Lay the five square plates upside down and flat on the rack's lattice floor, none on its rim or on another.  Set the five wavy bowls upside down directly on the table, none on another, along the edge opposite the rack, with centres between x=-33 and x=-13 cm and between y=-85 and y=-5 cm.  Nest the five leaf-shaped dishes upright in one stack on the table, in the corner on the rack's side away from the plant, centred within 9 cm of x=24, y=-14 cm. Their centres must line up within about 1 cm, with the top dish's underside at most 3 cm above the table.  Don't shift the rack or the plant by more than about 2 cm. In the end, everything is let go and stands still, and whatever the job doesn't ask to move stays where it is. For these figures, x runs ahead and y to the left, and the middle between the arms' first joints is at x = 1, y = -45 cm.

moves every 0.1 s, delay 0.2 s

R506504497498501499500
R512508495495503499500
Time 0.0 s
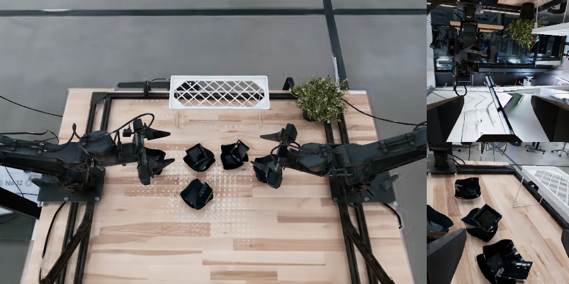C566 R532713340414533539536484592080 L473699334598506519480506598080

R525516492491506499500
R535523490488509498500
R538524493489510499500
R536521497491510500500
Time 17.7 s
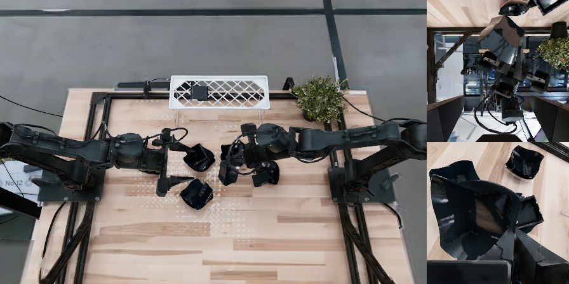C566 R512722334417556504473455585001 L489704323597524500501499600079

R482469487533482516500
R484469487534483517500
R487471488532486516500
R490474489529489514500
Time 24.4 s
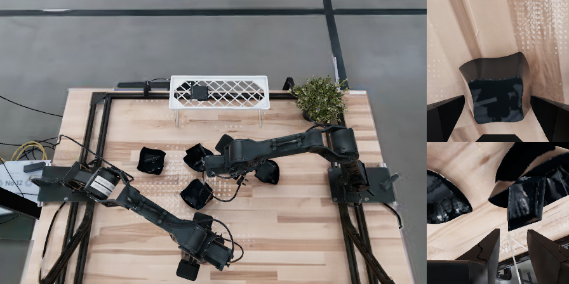C566 R529742347515587548419483556023 L488760271501600498529502596079

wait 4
R501506504 L500494500
R503512508 L500487500
R505521513 L500477500
R505526515 L500471500
R504522513 L499475500
R503516509 L499483501
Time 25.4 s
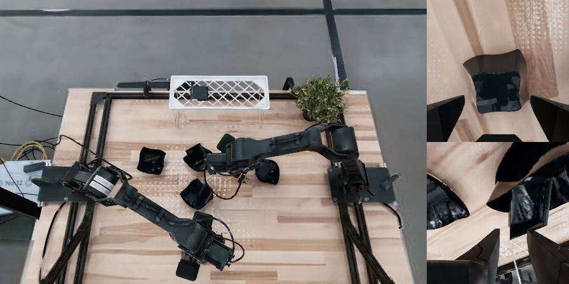C566 R531749352515587548419483556023 L489752271501600498529502596079

R501509505500500500478 L499492501
R500503502500500500478 L500497500
R500501500500500499489
hold
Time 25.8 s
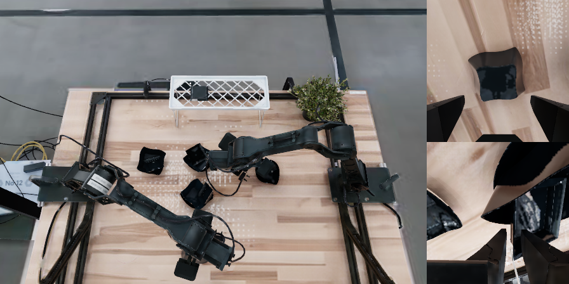C566 R531753354515587548419483556002 L488748271501600498529502596079

hold
hold
hold
hold
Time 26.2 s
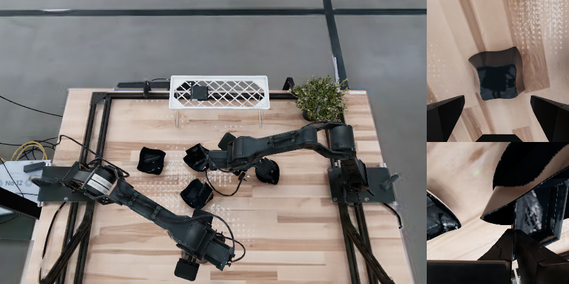C566 R531754354515586548419483556002 L488748271501600498529502596079

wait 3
R500492500 L501497506498499498500
R500484500 L504494512496497496500
R497479499499504506499 L506487526492495491500
R495478499499508511499 L506482536489493486500
R489488498497516519499 L505480547487492480500
R484500497495522525499 L503480553486491476500
